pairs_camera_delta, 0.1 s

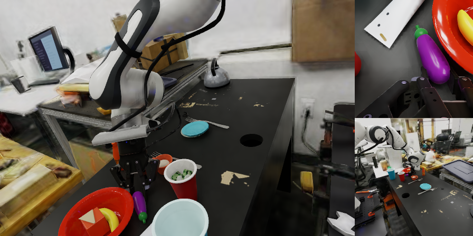R -101 208 589, 17 98 -14, -97 18 13, 31. Camera 445, -22 -86 -46

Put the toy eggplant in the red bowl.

position x=+2 y=-3 z=+0 rotation rx=+0.5 ry=+0.1 rz=-0.3 grip=-31
